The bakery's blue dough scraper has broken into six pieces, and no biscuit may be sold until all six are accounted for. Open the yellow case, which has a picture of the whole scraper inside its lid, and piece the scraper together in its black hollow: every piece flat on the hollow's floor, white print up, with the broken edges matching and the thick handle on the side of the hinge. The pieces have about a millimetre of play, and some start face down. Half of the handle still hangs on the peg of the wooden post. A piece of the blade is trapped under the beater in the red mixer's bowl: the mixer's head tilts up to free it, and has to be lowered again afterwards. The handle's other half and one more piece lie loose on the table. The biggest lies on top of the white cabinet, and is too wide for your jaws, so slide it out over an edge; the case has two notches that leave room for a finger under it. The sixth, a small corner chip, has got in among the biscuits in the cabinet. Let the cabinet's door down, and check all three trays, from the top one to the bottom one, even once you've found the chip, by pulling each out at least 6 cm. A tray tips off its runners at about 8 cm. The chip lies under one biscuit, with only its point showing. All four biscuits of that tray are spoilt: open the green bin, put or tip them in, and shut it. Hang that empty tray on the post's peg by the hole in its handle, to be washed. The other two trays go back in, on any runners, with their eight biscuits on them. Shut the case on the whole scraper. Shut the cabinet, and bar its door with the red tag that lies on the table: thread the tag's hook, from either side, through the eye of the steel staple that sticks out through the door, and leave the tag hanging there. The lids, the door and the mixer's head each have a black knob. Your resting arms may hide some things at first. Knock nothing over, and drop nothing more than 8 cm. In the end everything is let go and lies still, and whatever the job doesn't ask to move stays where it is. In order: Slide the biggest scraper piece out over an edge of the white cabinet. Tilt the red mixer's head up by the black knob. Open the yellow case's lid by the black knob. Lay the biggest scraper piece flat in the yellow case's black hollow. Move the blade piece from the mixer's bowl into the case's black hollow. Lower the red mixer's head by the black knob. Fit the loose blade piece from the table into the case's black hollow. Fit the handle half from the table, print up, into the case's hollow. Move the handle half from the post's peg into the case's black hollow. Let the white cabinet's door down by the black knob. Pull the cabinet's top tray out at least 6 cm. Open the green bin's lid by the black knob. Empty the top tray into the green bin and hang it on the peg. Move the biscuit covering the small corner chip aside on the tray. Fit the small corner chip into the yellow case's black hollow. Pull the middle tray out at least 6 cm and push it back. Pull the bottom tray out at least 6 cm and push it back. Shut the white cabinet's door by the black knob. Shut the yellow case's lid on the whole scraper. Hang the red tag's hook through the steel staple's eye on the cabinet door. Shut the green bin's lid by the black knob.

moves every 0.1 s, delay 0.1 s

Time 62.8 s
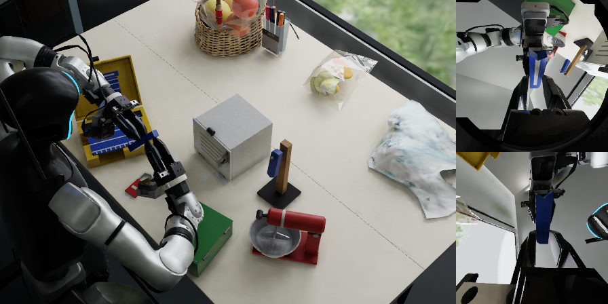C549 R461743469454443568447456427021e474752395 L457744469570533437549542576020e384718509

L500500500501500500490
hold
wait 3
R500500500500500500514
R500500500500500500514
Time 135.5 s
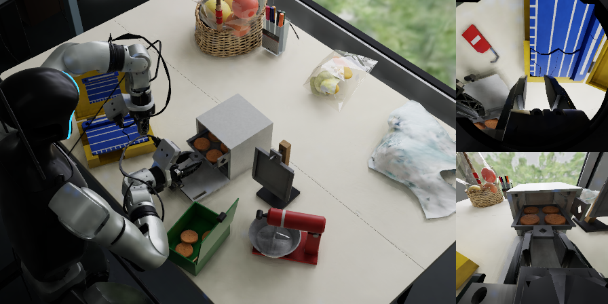C549 R487781490576518563564498423030e464767417 L449782509488599501468495595028e422716501

R524500518
R524500518
R524500519
R519500514
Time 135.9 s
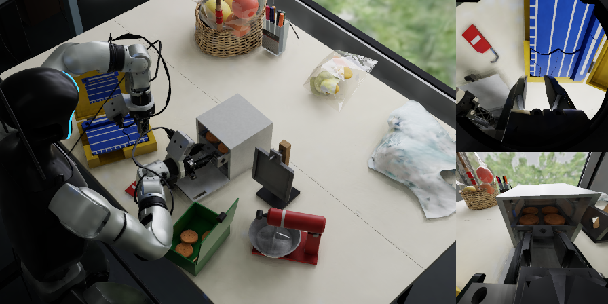C549 R494781497576518563564498423030e465766421 L449782509488599501468495595028e422716501

R514500509
R509500505
R507500503
R505499502500501500517
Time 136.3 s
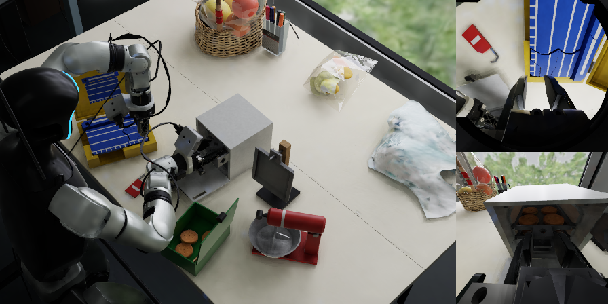C549 R497781499576518563564499423030e465765424 L449782509488599501468495595028e422716501

R503499501500501500517
R502499501500501500512
R502499501
R503507501497500503500
